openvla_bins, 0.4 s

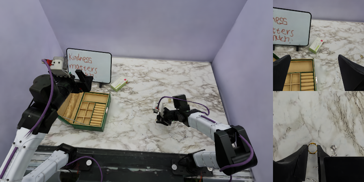R 121 163 919, -74 17 65, 21 -86 46, 19. L -235 -60 687, 25 -70 67, 96 6 -29, 87. Camera 900, 3 -57 -82

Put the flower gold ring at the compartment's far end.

95 115 127 125 124 132 37 128 128 128 128 128 128 255
